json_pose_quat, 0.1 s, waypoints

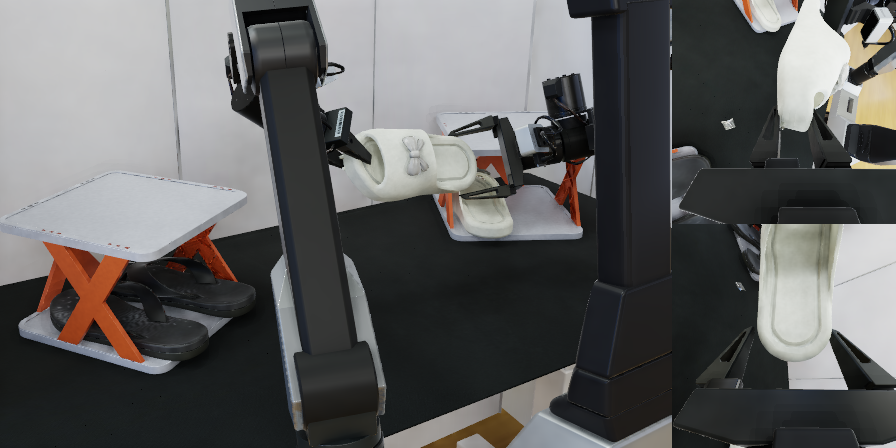R 359 -120 194, 49 85 -21, 51 -7 86, 94. L 357 78 235, 1 -80 -59, -84 -33 43, 33. Camera -490 621 553, 79 -48 -38, -52 -85 -1
{"right": {"position": [0.359, -0.120, 0.194], "rotation": [0.006, 0.380, 0.680, 0.627], "gripper": 0.094}, "left": {"position": [0.357, 0.078, 0.235], "rotation": [0.394, 0.785, -0.426, 0.217], "gripper": 0.033}}

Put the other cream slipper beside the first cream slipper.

{"right": {"position": [0.364, -0.113, 0.194], "rotation": [0.005, 0.383, 0.678, 0.628], "gripper": 0.095}, "left": {"rotation": [0.394, 0.784, -0.426, 0.218], "gripper": 0.000}}
